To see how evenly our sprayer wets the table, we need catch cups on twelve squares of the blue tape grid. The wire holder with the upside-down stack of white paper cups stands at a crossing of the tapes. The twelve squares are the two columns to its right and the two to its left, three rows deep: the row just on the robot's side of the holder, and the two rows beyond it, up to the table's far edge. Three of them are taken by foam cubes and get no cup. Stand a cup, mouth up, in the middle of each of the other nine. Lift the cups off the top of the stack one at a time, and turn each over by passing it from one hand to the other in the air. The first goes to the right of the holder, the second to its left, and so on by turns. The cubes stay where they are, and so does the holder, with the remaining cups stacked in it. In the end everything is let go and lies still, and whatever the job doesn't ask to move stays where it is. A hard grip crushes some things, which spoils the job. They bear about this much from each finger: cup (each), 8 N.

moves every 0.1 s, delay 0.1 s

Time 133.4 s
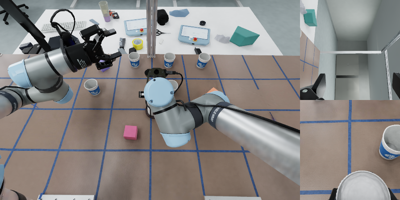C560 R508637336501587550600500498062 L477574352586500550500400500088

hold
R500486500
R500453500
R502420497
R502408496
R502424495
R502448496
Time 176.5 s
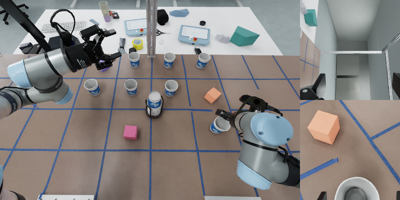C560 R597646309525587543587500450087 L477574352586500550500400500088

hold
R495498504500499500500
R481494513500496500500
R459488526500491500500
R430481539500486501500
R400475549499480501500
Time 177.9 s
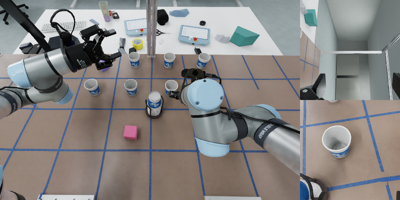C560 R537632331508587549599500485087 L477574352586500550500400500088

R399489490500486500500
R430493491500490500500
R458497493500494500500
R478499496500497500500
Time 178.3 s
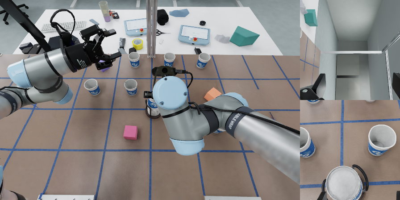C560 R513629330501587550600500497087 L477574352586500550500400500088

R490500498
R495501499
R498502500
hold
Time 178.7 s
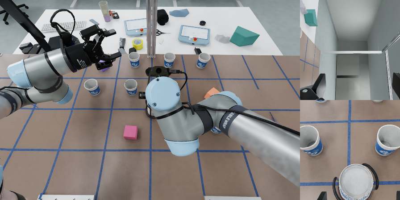C560 R509628329500587550600500499087 L477574352586500550500400500088

hold
hold
hold
hold
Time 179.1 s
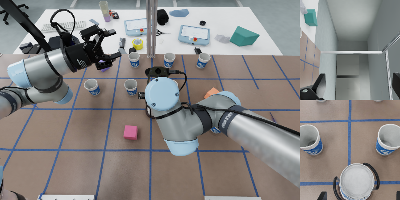C560 R508629329500587550600500499087 L477574352586500550500400500088

hold
R499513507
R497540519
R497554525
R497548522
R498535515
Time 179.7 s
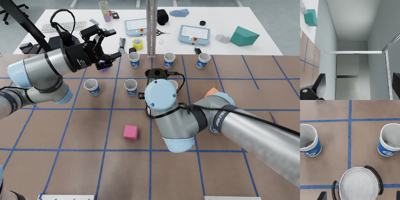C560 R508635333500587550600500499087 L477574352586500550500400500088

R499520508
R500511504
R500505501
R500502500
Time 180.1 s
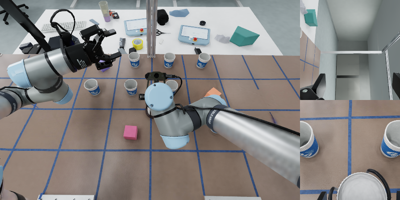C560 R508642336500587550600500499087 L477574352586500550500400500088

hold
hold
hold
hold
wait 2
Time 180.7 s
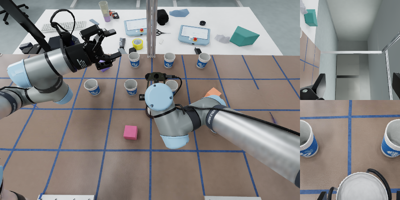C560 R508643336500587550600500499087 L477574352586500550500400500088

hold
hold
hold
hold
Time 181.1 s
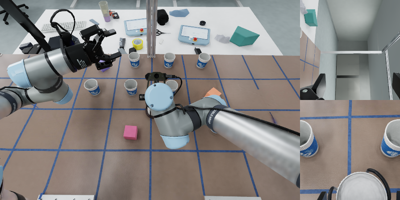C560 R508642335500587550600500499087 L477574352586500550500400500088

R500501501500500500474
R500502501500500500474
R500502501500500500474
hold
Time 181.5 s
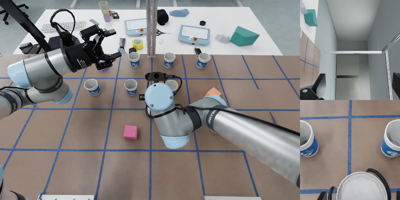C560 R508642335500587550600500499076 L477574352586500550500400500088

R500502500500500500485
hold
hold
hold
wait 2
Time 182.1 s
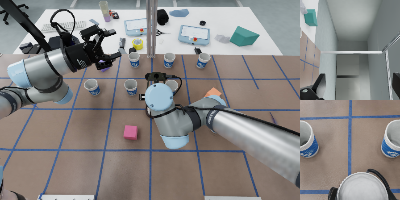C560 R508642336500587550600500499061 L477574352586500550500400500088

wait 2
R500500500
R500501500
R500502500
R500503501
R500504501
R500504500
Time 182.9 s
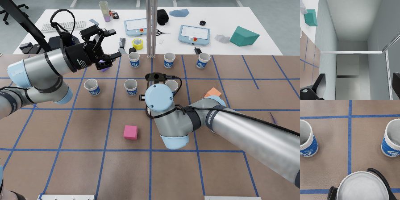C560 R508643335500587550600500499061 L477574352586500550500400500088

R500505500
R500504500
R500503500
R500503500
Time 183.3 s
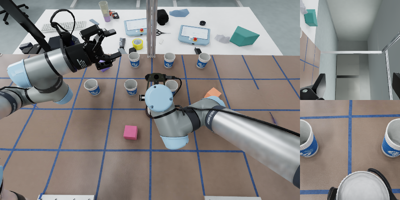C560 R508644336500586550600500499061 L477574352586500550500400500088

R500502500
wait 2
R500487500
R501454499
R502421496
R503410495
R503426495
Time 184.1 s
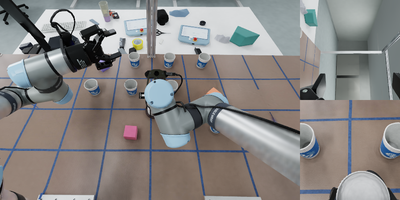C560 R508633335501587550600500499061 L477574352586500550500400500088

R502450495
R501471497
R500484498
R500491499
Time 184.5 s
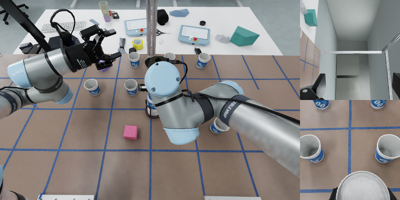C560 R508622334500587550600500499061 L477574352586500550500400500088

R500495500
hold
hold
hold
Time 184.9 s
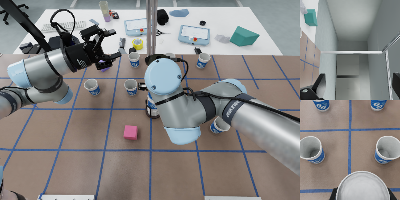C560 R508620334500587550600500499061 L477574352586500550500400500088

R500502500
R500502500
R500503500
R500503500
R500503500
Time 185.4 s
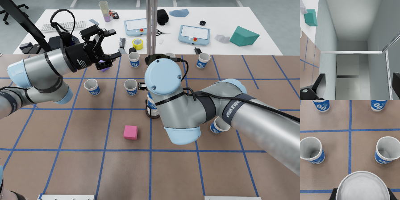C560 R508620334500586550600500499061 L477574352586500550500400500088

hold
hold
hold
hold
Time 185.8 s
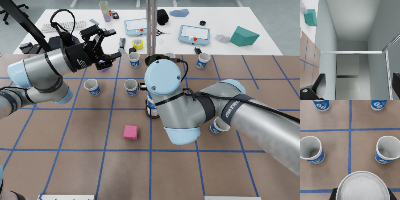C560 R508621334500587550600500499061 L477574352586500550500400500088

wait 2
R499498502500501501500
R494497507501503506500
R488494516503505513500
R480490527504508522500
R473484538506511530500
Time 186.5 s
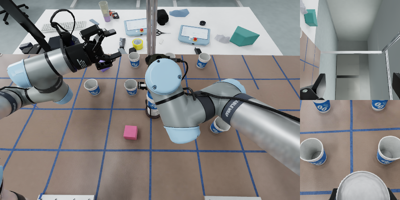C560 R507620336498586551600505497061 L477574352586500550500400500088

R468476547507513539500
R465467554508514546500
R465456558508513551500
R467446558508511555500
